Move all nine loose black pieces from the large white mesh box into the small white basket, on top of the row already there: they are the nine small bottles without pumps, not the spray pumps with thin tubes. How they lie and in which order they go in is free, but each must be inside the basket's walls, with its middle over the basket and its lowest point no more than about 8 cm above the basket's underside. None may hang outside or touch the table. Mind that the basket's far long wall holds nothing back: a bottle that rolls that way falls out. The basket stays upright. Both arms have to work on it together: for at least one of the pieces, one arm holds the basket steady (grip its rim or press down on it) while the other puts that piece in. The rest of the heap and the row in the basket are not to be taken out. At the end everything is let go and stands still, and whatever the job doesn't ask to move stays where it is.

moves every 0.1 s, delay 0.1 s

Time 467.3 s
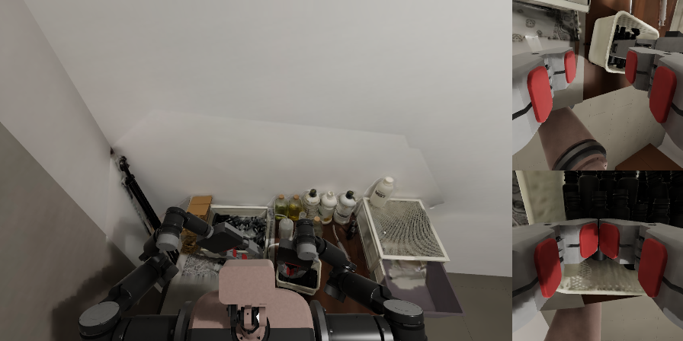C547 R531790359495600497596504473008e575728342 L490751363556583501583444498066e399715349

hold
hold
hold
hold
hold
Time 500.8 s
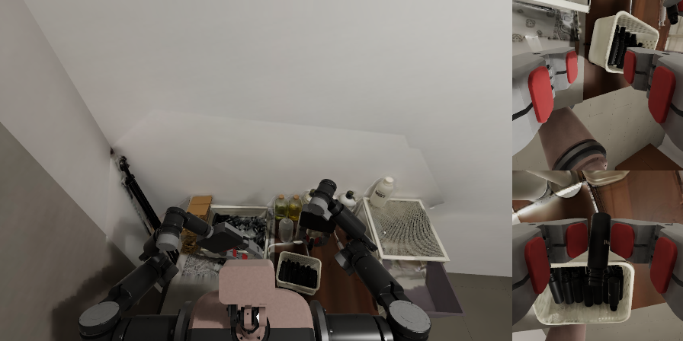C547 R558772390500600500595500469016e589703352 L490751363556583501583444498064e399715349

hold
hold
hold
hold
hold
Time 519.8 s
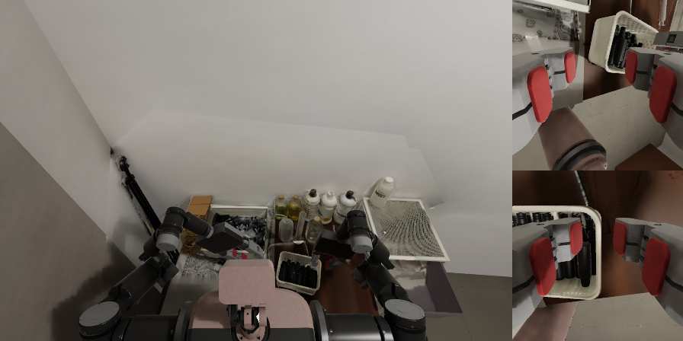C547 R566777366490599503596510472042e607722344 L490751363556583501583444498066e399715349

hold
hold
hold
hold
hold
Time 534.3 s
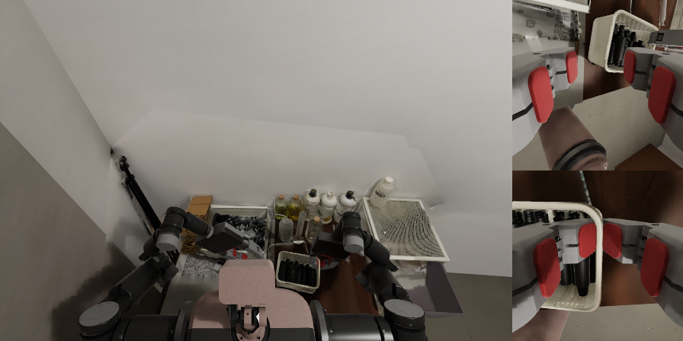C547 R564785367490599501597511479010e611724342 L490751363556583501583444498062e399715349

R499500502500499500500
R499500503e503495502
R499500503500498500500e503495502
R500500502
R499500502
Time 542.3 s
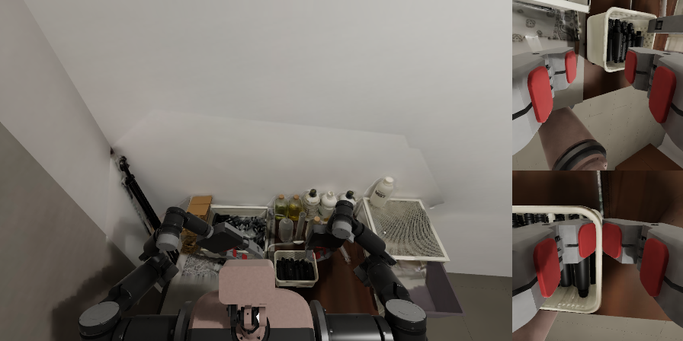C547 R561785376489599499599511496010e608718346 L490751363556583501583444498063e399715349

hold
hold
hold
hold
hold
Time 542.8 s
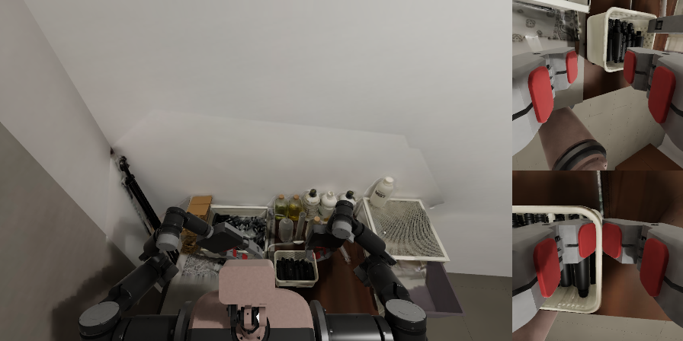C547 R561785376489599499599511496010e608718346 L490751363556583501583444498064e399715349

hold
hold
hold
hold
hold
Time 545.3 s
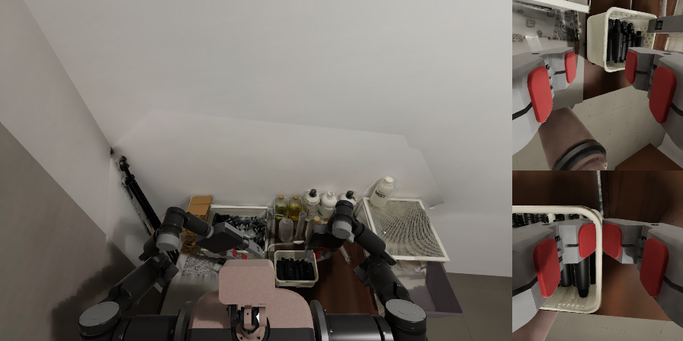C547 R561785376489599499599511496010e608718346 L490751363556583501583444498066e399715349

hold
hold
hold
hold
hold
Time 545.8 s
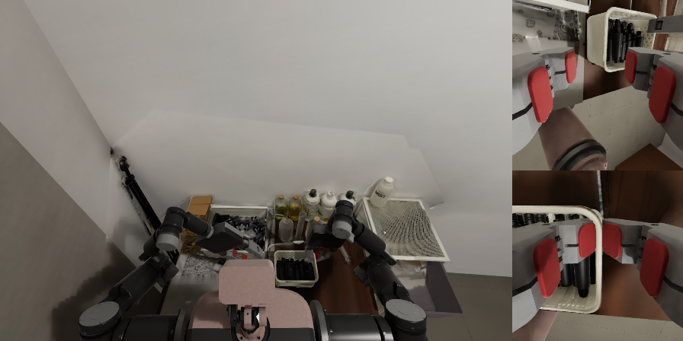C547 R561785376489599499599511496010e608718346 L490751363556583501583444498063e399715349

hold
hold
hold
hold
hold
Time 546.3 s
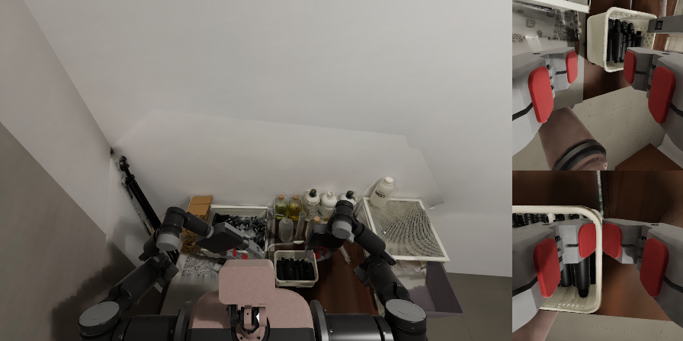C547 R561785376489599499599511496010e608718346 L490751363556583501583444498064e399715349

hold
R500500500500499500506
R500500500500499500506
hold
hold
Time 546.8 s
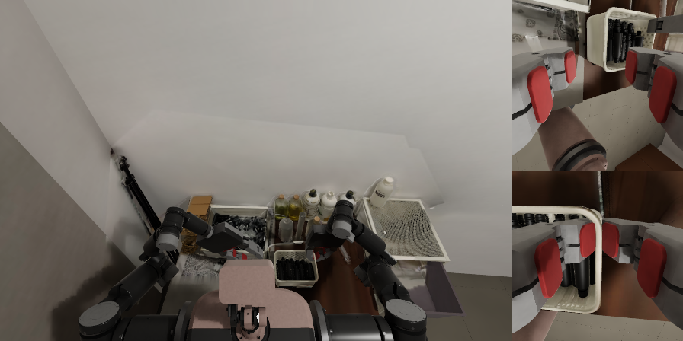C547 R561785376489599499599511496014e608718346 L490751363556583501583444498064e399715349

hold
hold
hold
hold
hold
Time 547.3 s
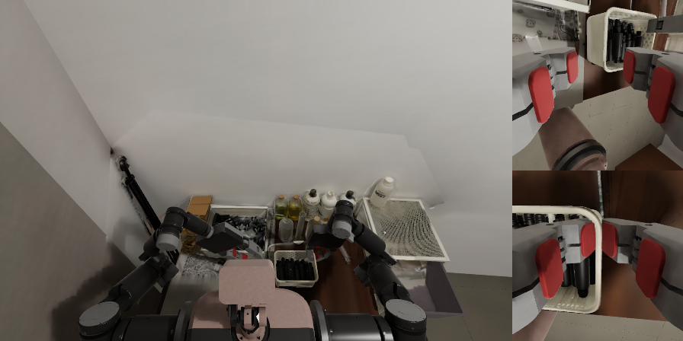C547 R561785376489599499599511497015e608718346 L490751363556583501583444498063e399715349

hold
hold
hold
hold
hold
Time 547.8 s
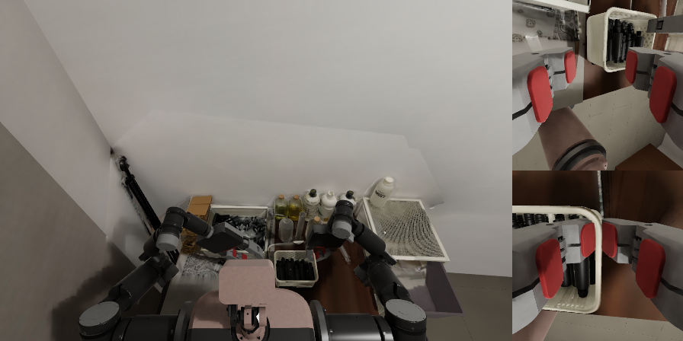C547 R561785376489599499599511497015e608718346 L490751363556583501583444498066e399715349

hold
hold
hold
hold
hold
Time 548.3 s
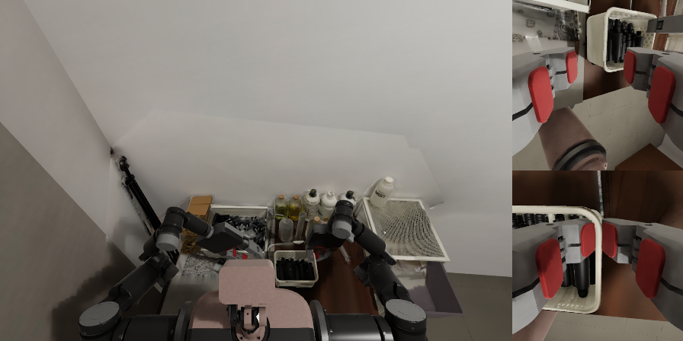C547 R561785376489599499599511497015e608718346 L490751363556583501583444498062e399715349

hold
hold
hold
hold
hold
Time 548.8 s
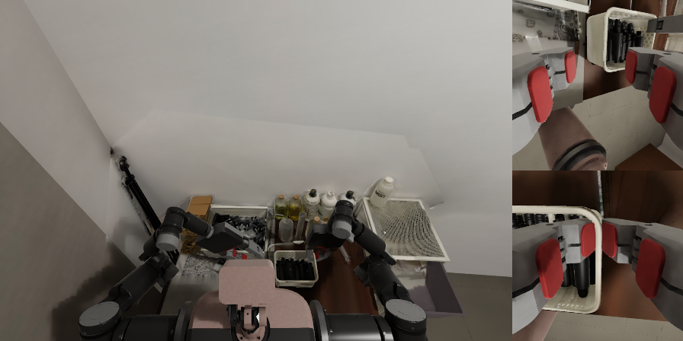C547 R561785376489599499599511497015e608718346 L490751363556583501583444498066e399715349

hold
hold
hold
hold
hold
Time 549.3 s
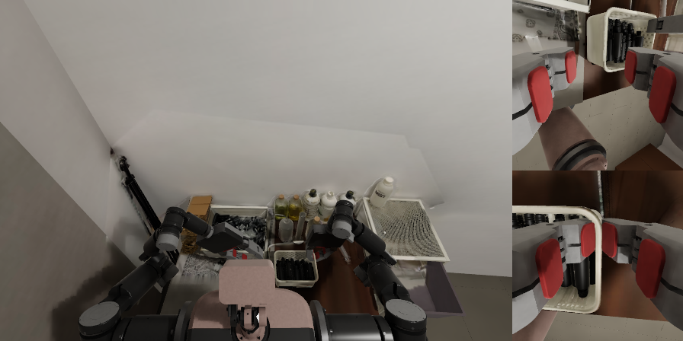C547 R561785376489599499599511497015e608718346 L490751363556583501583444498063e399715349

hold
hold
hold
hold
hold
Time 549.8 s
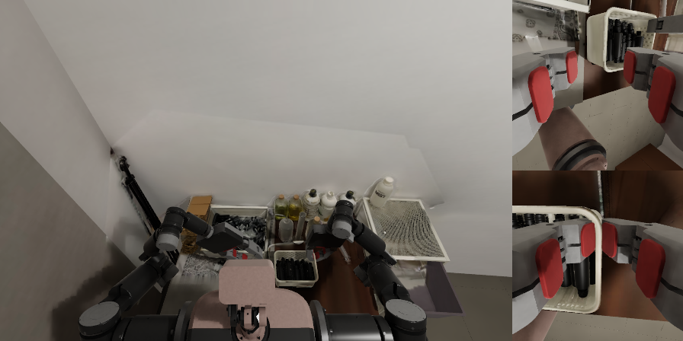C547 R561785376489599499599511497015e608718346 L490751363556583501583444498064e399715349

hold
hold
hold
hold
hold
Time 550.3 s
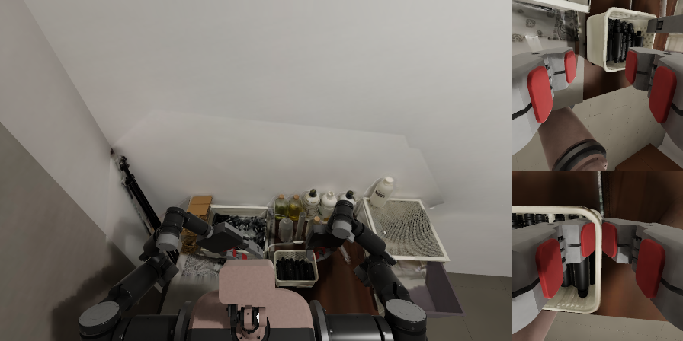C547 R561785376489599499599511497015e608718346 L490751363556583501583444498064e399715349

hold
hold
hold
R500499500500500500516
R500498500500500500516
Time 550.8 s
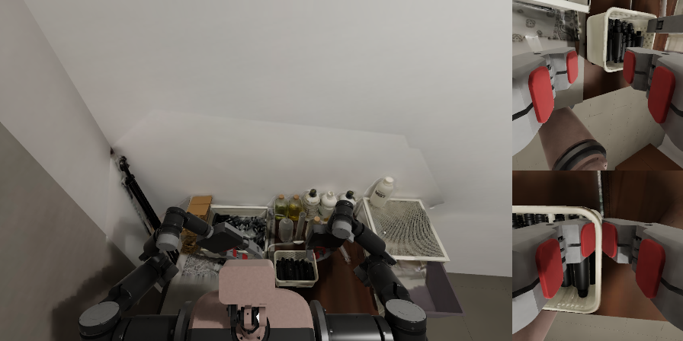C547 R561784376489599499599511497020e608718346 L490751363556583501583444498063e399715349

R500497500500500500515
R500496500500501500509
R501489500500501500508
R502481500500500500505
R507476499501500500508
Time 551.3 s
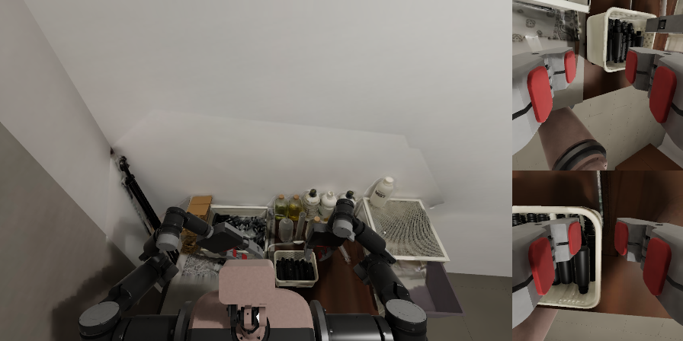C547 R561782376489599500599511497045e608716347 L490751363556583501583444498066e399715349

R512473498501500500510
R519474497500500500510
R524475495500500500508
R519481496500500500506
R512488498
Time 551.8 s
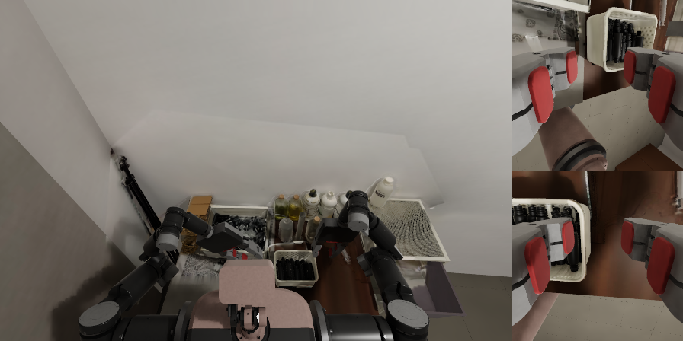C547 R569768374489599500599511497063e612709348 L490751363556583501583444498062e399715349

R506494499
R502498500
hold
hold
hold
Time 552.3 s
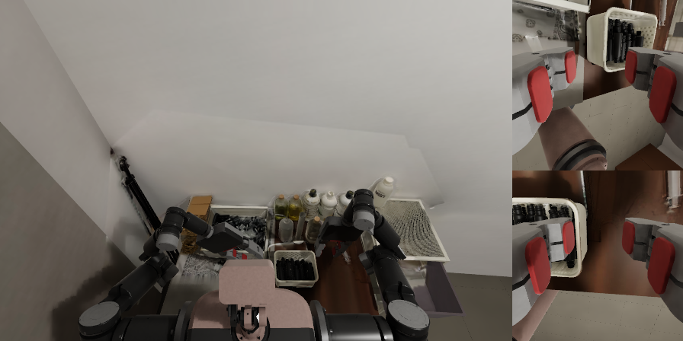C547 R571766374489599500599511497064e613707348 L490751363556583501583444498066e399715349

hold
hold
hold
hold
hold
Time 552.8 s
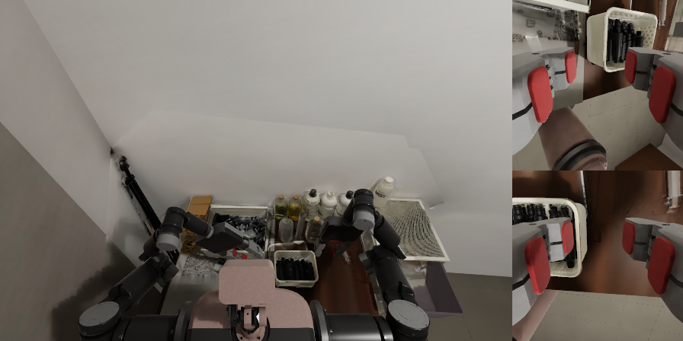C547 R571766374489599500599511497064e613707348 L490751363556583501583444498063e399715349

hold
hold
hold
hold
hold
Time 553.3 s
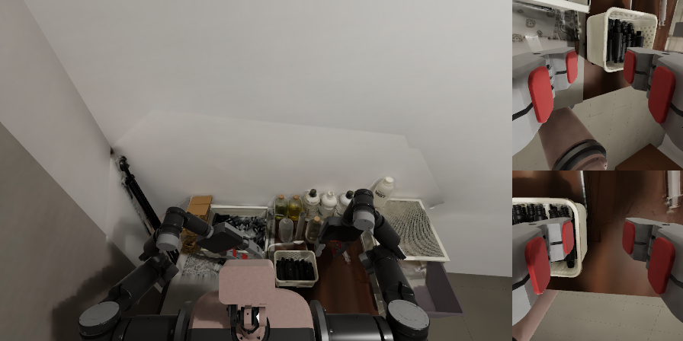C547 R571766374489599500599511497064e613707348 L490751363556583501583444498064e399715349

hold
hold
hold
hold
hold
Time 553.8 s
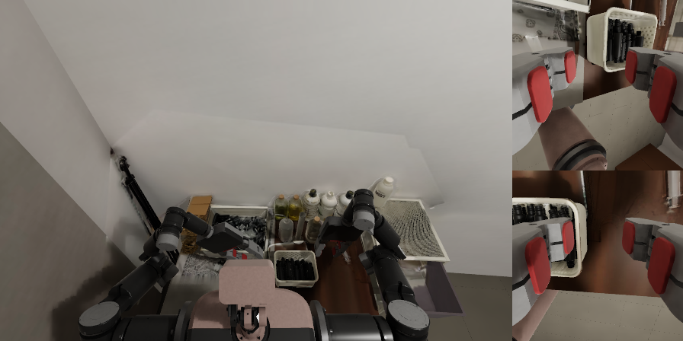C547 R571766374489599500599511497064e613707348 L490751363556583501583444498064e399715349

hold
hold
hold
hold
hold
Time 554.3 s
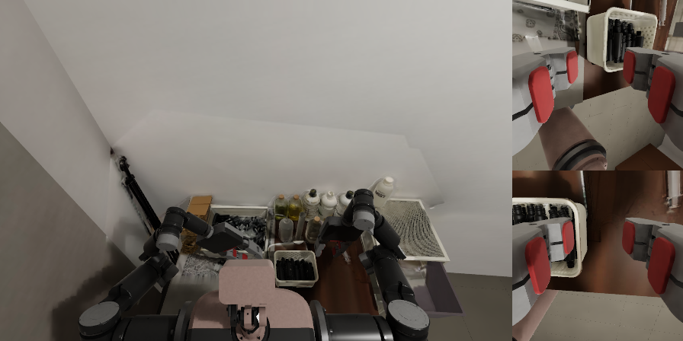C547 R571766374489599500599511497064e613707348 L490751363556583501583444498063e399715349

hold
hold
hold
hold
hold
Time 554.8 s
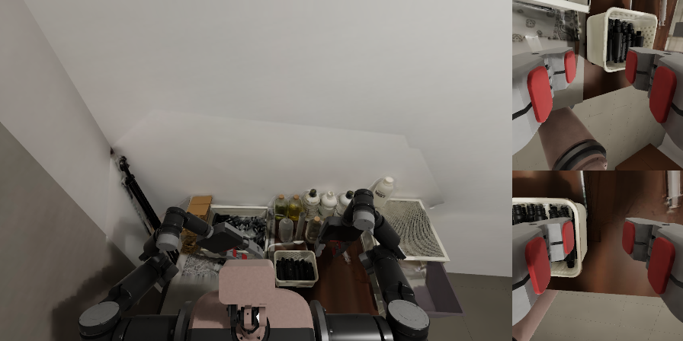C547 R571766374489599500599511497064e613707348 L490751363556583501583444498066e399715349

hold
hold
hold
hold
hold
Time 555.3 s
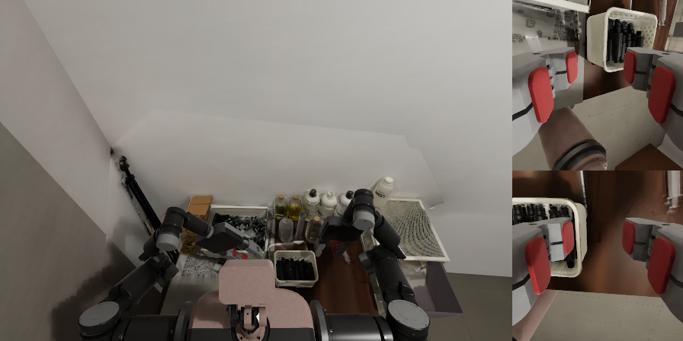C547 R571766374489599500599511497064e613707348 L490751363556583501583444498062e399715349

hold
hold
hold
hold
hold
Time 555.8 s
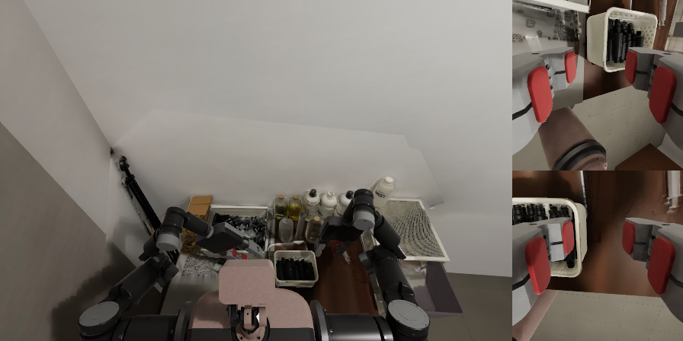C547 R571766374489599500599511497064e613707348 L490751363556583501583444498066e399715349

hold
hold
hold
hold
hold
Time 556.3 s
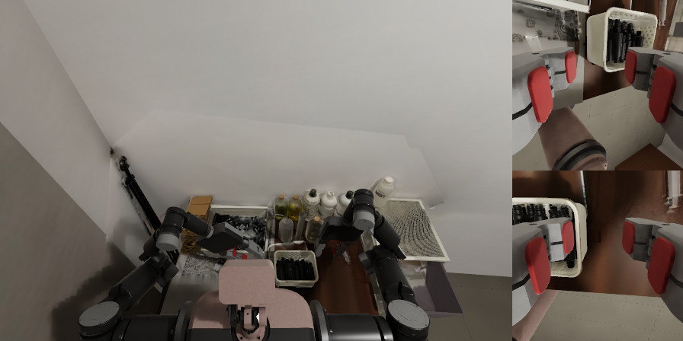C547 R571766374489599500599511497064e613707348 L490751363556583501583444498063e399715349

hold
hold
hold
hold
hold
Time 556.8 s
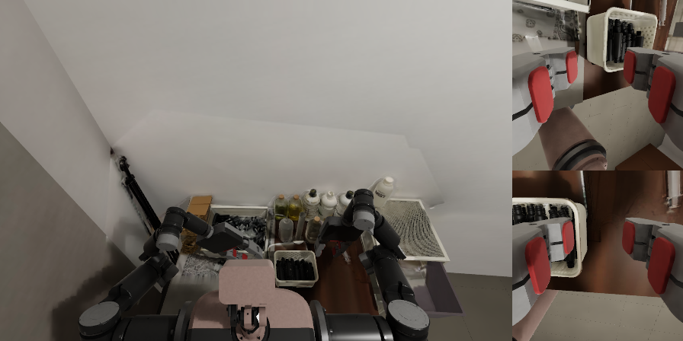C547 R571766374489599500599511497064e613707348 L490751363556583501583444498064e399715349

hold
hold
hold
hold
hold
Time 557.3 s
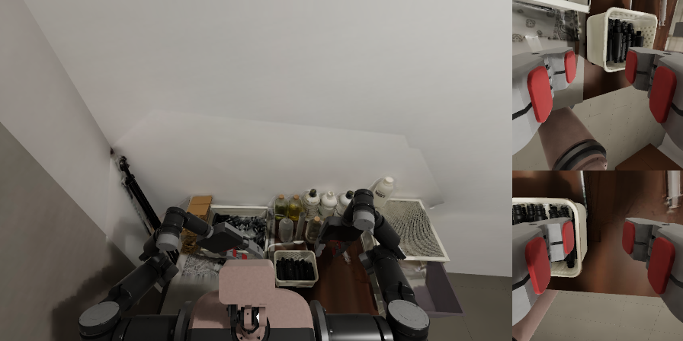C547 R571766374489599500599511497064e613707348 L490751363556583501583444498064e399715349

hold
hold
hold
hold
hold
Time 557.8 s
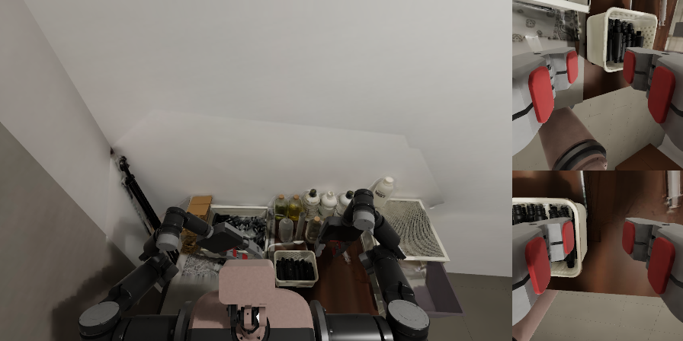C547 R571766374489599500599511497064e613707348 L490751363556583501583444498063e399715349

hold
hold
hold
hold
hold
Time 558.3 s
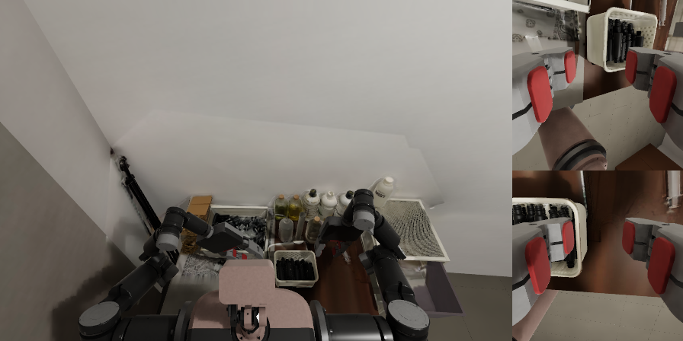C547 R571766374489599500599511497064e613707348 L490751363556583501583444498066e399715349

hold
hold
hold
hold
hold
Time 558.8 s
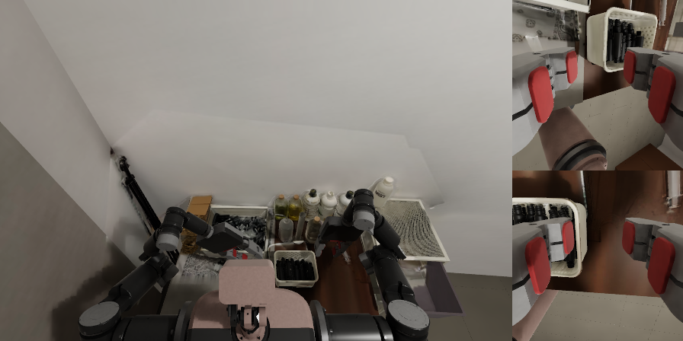C547 R571766374489599500599511497064e613707348 L490751363556583501583444498062e399715349

hold
hold
hold
hold
hold
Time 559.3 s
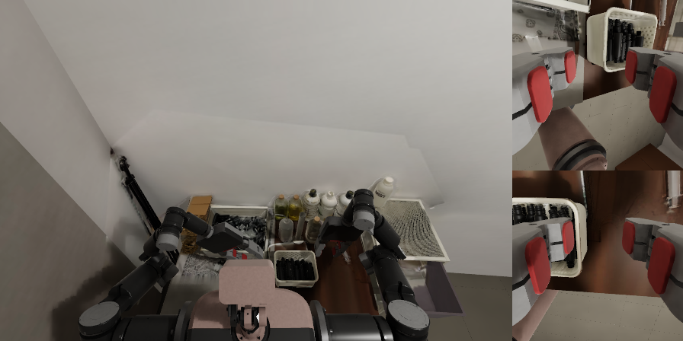C547 R571766374489599500599511497064e613707348 L490751363556583501583444498066e399715349

done
